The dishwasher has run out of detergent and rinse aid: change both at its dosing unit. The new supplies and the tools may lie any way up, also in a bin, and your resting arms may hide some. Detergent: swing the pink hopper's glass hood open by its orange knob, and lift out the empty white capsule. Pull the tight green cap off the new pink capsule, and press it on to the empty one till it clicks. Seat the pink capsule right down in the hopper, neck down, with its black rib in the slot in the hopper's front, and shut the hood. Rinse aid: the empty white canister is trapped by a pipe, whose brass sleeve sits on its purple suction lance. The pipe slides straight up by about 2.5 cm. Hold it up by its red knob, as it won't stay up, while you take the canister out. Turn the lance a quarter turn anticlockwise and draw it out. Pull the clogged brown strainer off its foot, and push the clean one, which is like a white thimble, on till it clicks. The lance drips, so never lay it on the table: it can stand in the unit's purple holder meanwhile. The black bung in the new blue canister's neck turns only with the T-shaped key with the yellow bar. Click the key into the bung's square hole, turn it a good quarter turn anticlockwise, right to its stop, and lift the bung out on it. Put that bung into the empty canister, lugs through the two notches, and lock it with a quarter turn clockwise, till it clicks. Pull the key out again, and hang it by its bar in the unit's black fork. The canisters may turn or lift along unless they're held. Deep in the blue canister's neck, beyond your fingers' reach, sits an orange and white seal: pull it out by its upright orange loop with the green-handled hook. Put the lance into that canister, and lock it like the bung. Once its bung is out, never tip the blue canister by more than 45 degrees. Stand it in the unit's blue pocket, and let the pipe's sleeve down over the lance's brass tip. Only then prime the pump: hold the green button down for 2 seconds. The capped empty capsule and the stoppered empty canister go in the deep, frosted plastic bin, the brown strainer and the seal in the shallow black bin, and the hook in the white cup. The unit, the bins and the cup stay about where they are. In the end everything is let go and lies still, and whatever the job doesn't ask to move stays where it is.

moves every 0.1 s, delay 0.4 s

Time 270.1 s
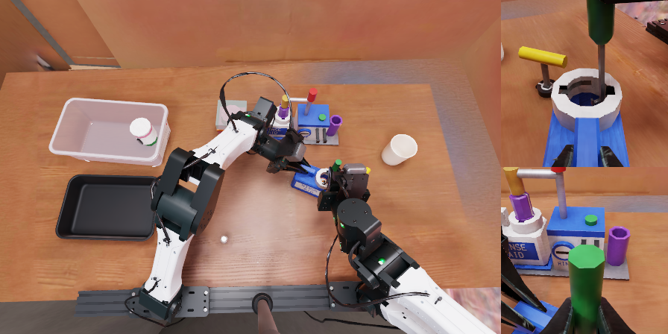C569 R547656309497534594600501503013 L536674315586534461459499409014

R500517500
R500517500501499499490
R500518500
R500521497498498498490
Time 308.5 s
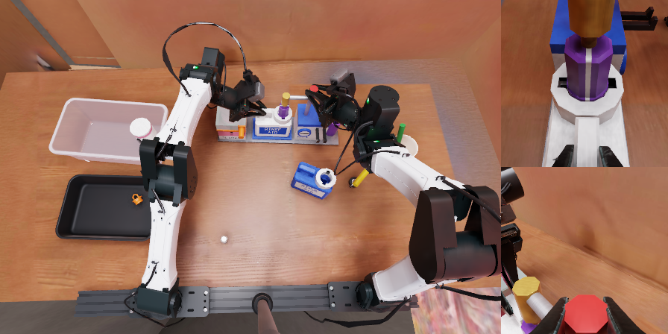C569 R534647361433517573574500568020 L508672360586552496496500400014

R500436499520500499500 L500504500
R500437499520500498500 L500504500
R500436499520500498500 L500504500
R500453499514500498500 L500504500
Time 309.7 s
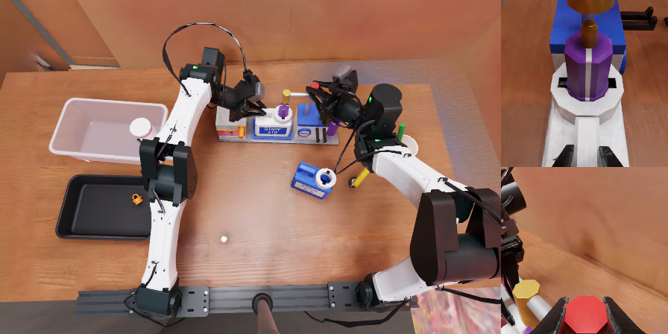C569 R534644361433515573574500568020 L508672360586552496496500400014

R500490498 L500503500
R501490498 L500503500
R501490498 L500503500
R500489498 L500503500
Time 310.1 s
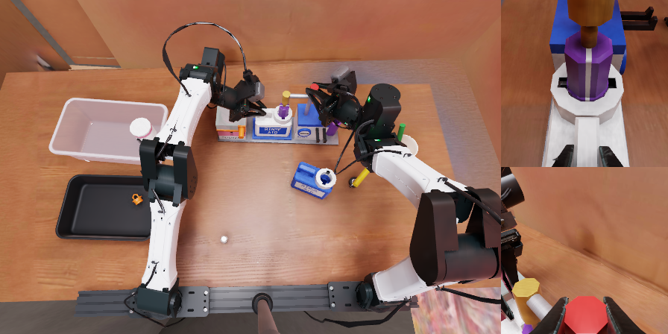C569 R534646361434517573574500567020 L508672360586552496496500400014

R500490498 L500503500
R500489498 L500503500
R500489498 L500503500
R500489498 L500503500
R500489498 L500503500
R500489498 L500503500
R500489498 L500503500
R500488498 L500503500
R500488499 L500503500
R500488499 L500503500
R500488499 L500503500
R500488499 L500503500
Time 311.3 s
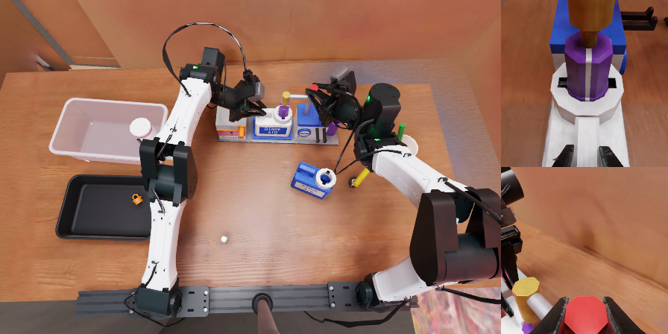C569 R534646361434519573574500567020 L508672360586552496496500400014

R500488499 L500503500
R500488499 L500503499
R500488499 L500502499
R500489499 L500503499
R500489499 L500503499
R499484497503499502500 L500503499
R497478495504498502500 L500502499
R497467495509497502500 L500503499
R496456495514497503500 L500503500
R496447495517496503500 L500503500
R495438494521496503500 L500503500
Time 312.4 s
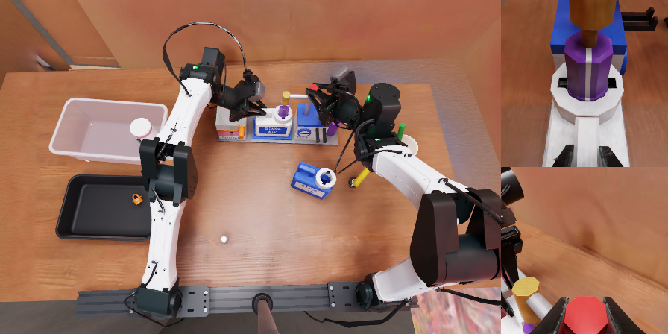C569 R534646360434519573574500567020 L508672360586551496496500400014

R494431494524496502500 L500503500
R494423493528495502500 L500503500
R495424494527496502500 L499503500
R495425494526496501500 L500503500
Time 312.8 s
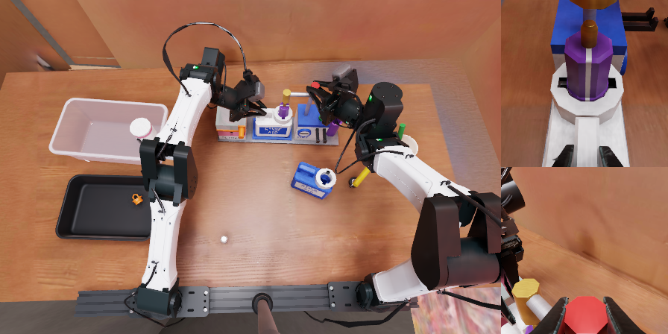C569 R535643360434516573574500567020 L508672360586551496496499400014

R496431497525497501500 L500503500
R498436500524498501500 L499503500
R498436500524498501500 L499503500
R498435499524498500500 L499503500
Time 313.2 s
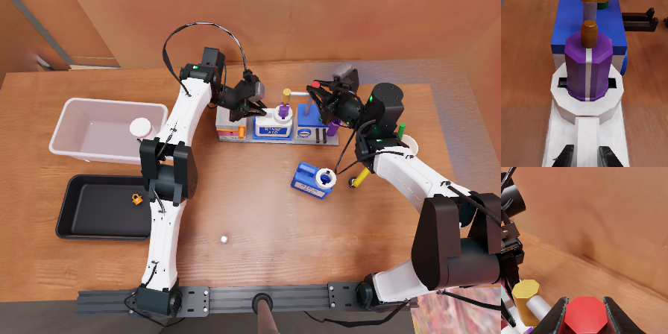C569 R535643360434515574574500567020 L508672360586551496496499400014

R498454499517498500500 L500503500
R498472499510499499500 L499503500
R499489499503499499500 L499503500
R500505500497500498500 L500503500
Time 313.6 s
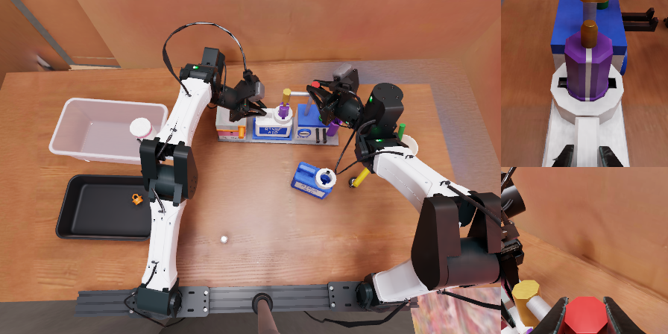C569 R535643360434515574575500567020 L508672360586551496496499400014

R500504500 L500503500
R500502500 L499503500
L499503500
L500503500
L500503500
L499503500
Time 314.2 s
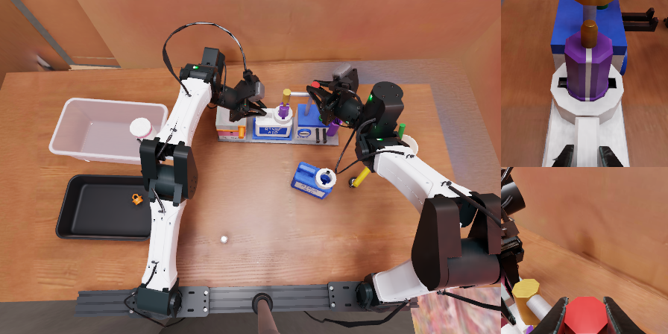C569 R535643360434517573574500567020 L508672360586551496496499400014

L499503500
L499503500
L500503500
L500503500
L500503500
L500503500
L499503500
L499503500
L500503500
L500503500
L499502500
L500502500
L500503500
L500503500
L499502500
L499502500
L500502500
L500503500
L499503500
L499496493507500500490
L498490487514500500490
L498488482517500501490
L497486480518500503490
L499476485514500503490
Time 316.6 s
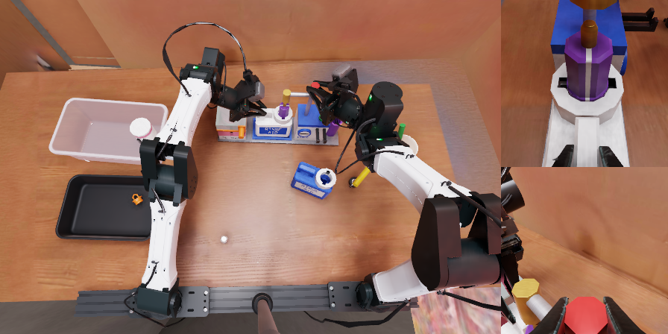C569 R535643360434518573575500567020 L508672359586551497496500400014

L499466490509499504490
L499457491506500502490
L500449490506500500490
L499449481502500499490
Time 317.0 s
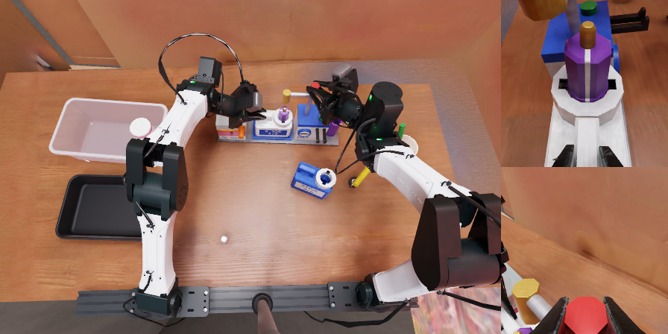C569 R535643360434518573575500567020 L508671356588548504496515401014

L499451472498500498490
L500453461494501496490
L502457459494501496490
L503458469498501495490
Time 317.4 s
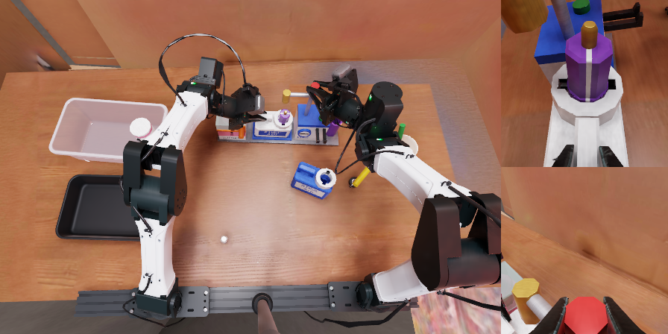C569 R535643360434518573574500567020 L507670354585552505495518402014

L505457482503501494490
L505463493505501494490
L505470497505501495490
L505470497506501495490
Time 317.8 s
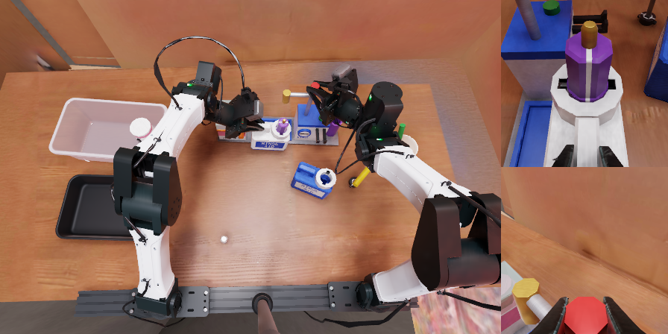C569 R535644360434518573574500567020 L506667344584555499496504400014

L505470497506501495490
L504470496505501495490
L504470495505501495490
L504470495505501495490
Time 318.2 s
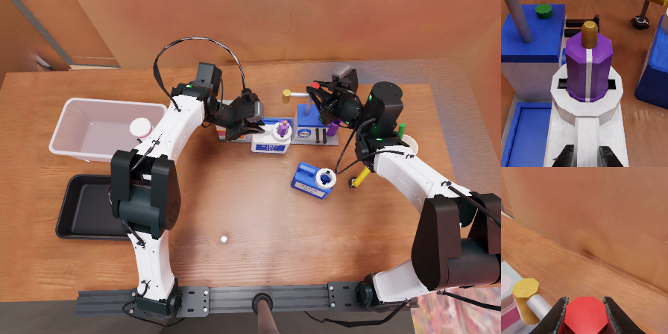C569 R535644360434518573574500567020 L506666343584555499497503400014

L504470495505502495490
L504470495505502495490
L504470495505502495490
L504470495505502495490
L504470495505502495490
L504470495505502495490
L504470495505502495490
L504470496505502495490
L504470496505502495490
L504470496506502495490
L505470496506502495490
L504470496506502495490
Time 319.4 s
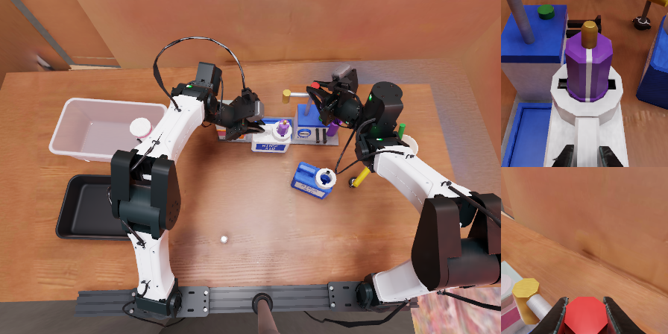C569 R535644360434518573574500567020 L506666343584555499497503400014

L504470496506502495490
L505470496506502495490
L505470496506502495490
L504470496506502495490
L505470496506502495490
L504470496506502495490
L504470496506502495490
L504470496506502495490
R499509497499498501500 L492464482505500495490
R497519495498497501500 L479457469505498495490
R497524494497497501500 L473449458505497495490
R497529495496497500500 L470443458507497494490
R497533496496497500500 L472445456507497494490
R497536496496497500500 L474452454506498494490
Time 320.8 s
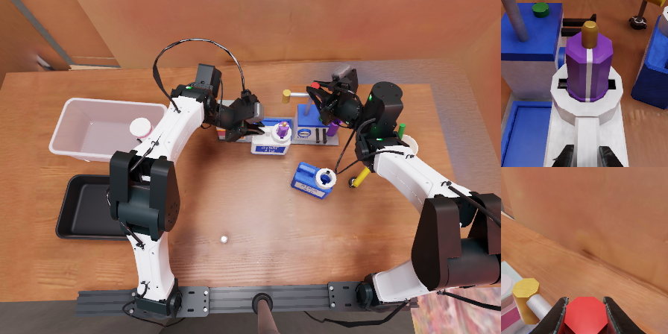C569 R535643360434517573575500567020 L505666339583555498497501400014

R498539495493498499500 L474456453506497495490
R500542495490499498500 L474457453506497495490
R500544494488499498500 L473459453507496495490
R500548493487499498500 L473462454507496494490
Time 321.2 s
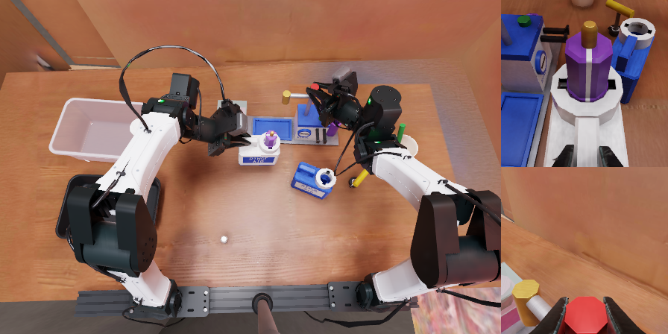C569 R535645360434515574575499567020 L495654326584554503503502400014

R500546493487499498500 L471474460507493494490
R500545493488499498500 L471485466506491493490
R500527497494499499500 L478507491504490493490
R499509501500499499500 L487525513502491493490
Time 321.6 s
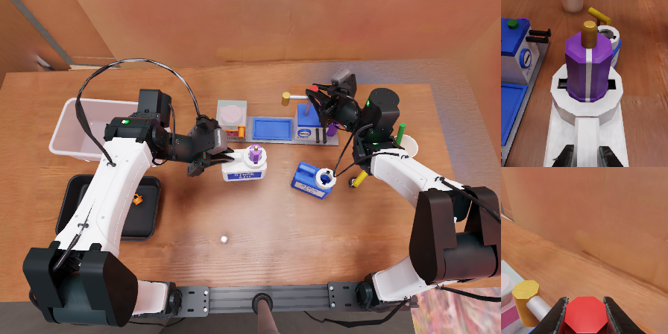C569 R535646360434515574575500567020 L486644312584553508509501400014

R499510501 L497535526499493494490
R499511500 L502540527494493495490
R499511500 L504535517493495495490
R499511500 L503530508493496496490
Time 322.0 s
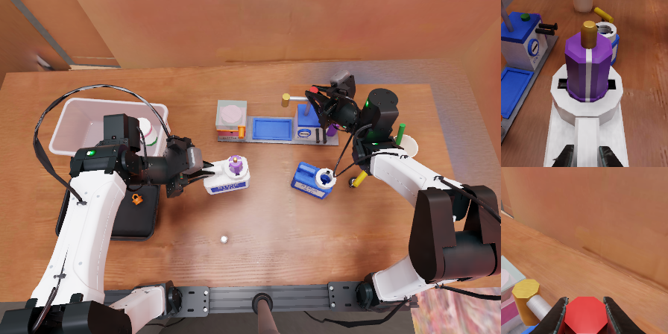C569 R535648360434516573574500567020 L476644306584550520520506402014

R499511500 L504525500495498497490
R499511500 L503522498497499497490
R499511500 L503519496498500498490
R500511500 L503518495
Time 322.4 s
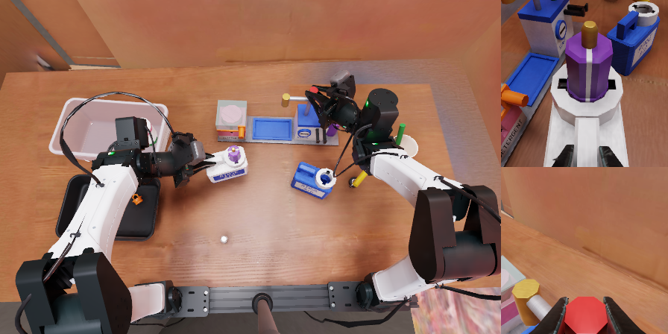C569 R535648360434516573574500567020 L475658316584548526527506404014

R500509500 L503513496
R500508500 L502510496
R500507500 L502508496
R500507500 L502508496
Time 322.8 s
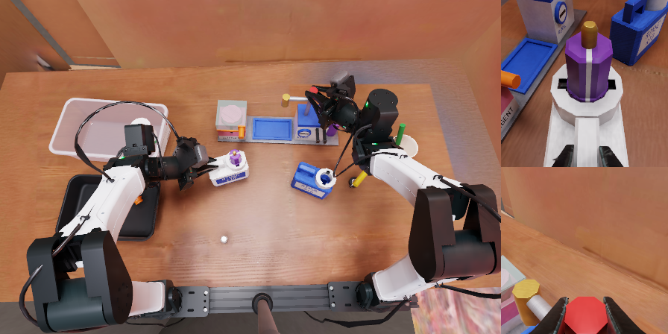C569 R535648360434516573574500567020 L475667317584548526528503404014

R501507500 L503504496
R501507500 L502501496
R500507500 L501503497498500498490
R500507500 L500507498497500499490
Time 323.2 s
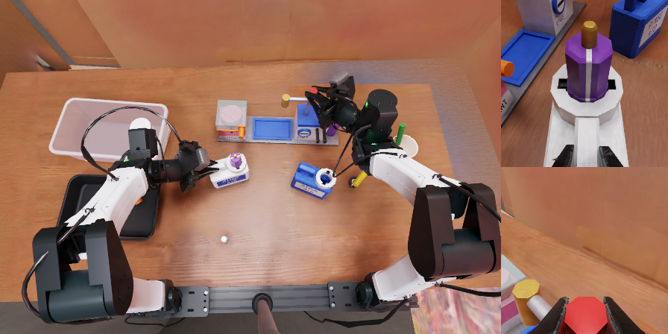C569 R535649360434516573574500567020 L475671317584548526528502404014

R500506500 L500506499
R500506500 L500503499
R500506500 L500503499
R501506500 L499503499
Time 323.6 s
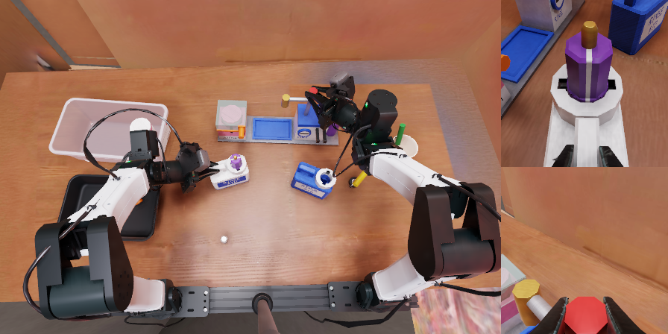C569 R535649360434516573574500567020 L475673316584548525528501404014

R501506500 L500503499
R501506500 L500503499
R500506500 L500503499
R500506500 L499503499
R500505500 L499503499
R500505500 L500503499
R500505500 L499503499
R500505500 L499503499
R501505500 L499503499
R501505500 L499503499
R500504500 L499503499
R500504499 L500503499
R501503500 L500503499
R501503500 L499503499
R500504500 L499503499
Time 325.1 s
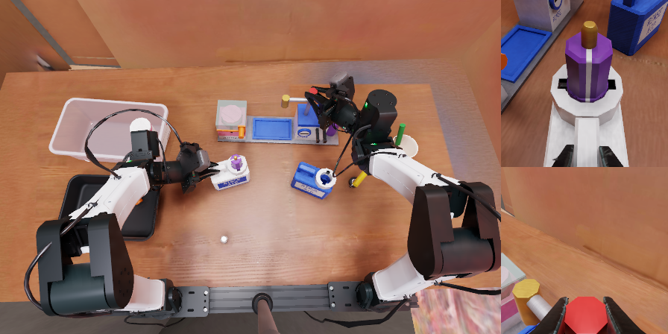C569 R535649360434516573574500567020 L475673316585547525528500404014

R500503500 L500503499
R500504500 L500503499
R501503500 L499503499
R501504500 L500503499
R501503500 L500503499
R500503500 L499503499
R500504500499501500528 L500503499
R500503500499501500528 L500503499
R501504500498501500516 L500503499
R502506500 L500503499
R502505500497501501500 L499503499
R501505500497501501500 L499503499
R501505499497501501500 L500503499
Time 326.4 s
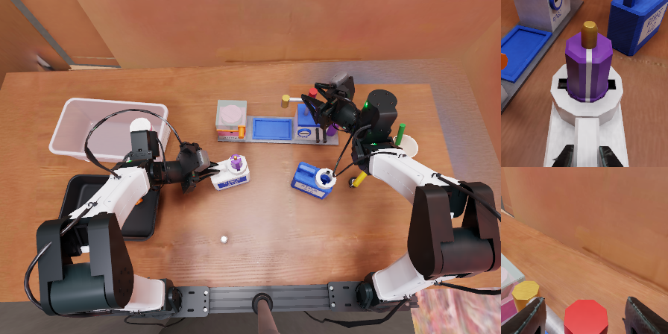C569 R535649361434515573574498568047 L475673316585547525528500404014

R501505499497501501500 L500503499
R501506499497501501500 L500503499
R501505499497501501500 L499503499
R513503485497500501500 L500503499
R526501470497499501500 L500503499
R519499453495503500500 L500503499
R505490445495506500500 L500503499
R480487442494510498500 L500503499
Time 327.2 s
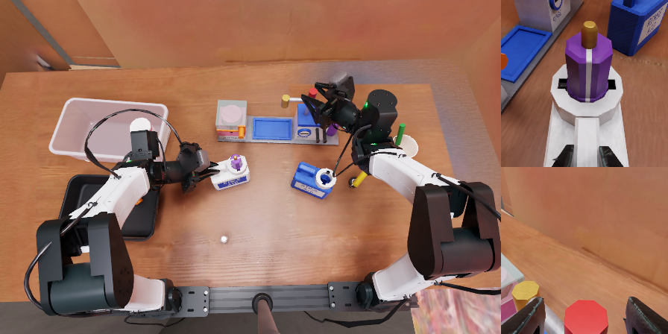C569 R535649360433516573573497568048 L475673316585547525528500404014

R466490445493515496500 L500503499
R459495451491520496500 L500503499
R461498458490525496500 L499503499
R462505465489528496500 L500503499
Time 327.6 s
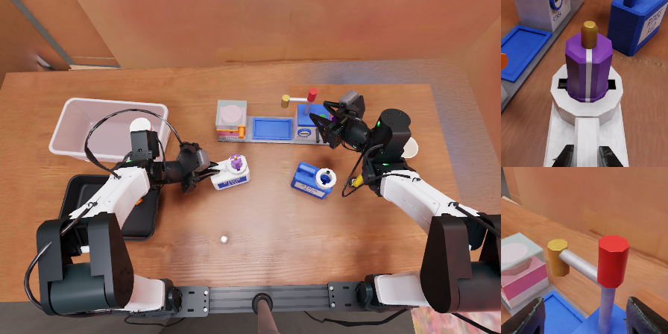C569 R538650345434521573574500567048 L475673316585547525528500404014

R463509470489531496500 L500503499
R465512475490532496500 L499503499
R464509480493533498500 L500503499
R470517484494532499500 L500503499
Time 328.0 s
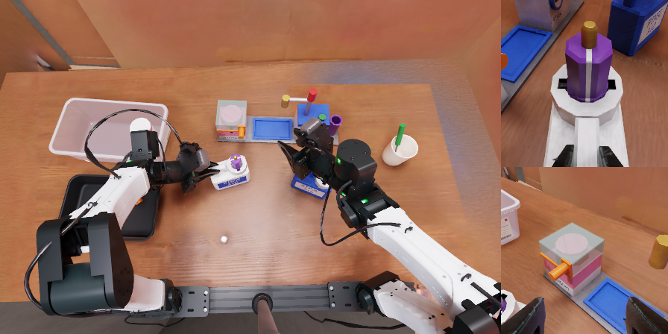C569 R516649325440532573577500563048 L475673316585547525528500404014

R474522486495530500500 L500503499
R487516505499525503500 L500501499
R494509522502520505500 L500500500500500500490
R503500523503514505500
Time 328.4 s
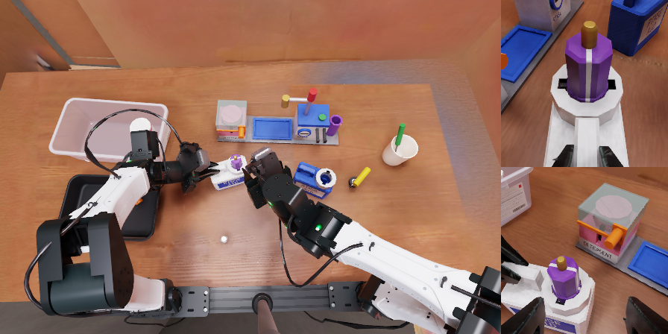C569 R496657310457548576586498550048 L475673316585547525528500404014

R505495516502510504500
R506491510502508504500
R505491508502507504500
R505492508502506503500
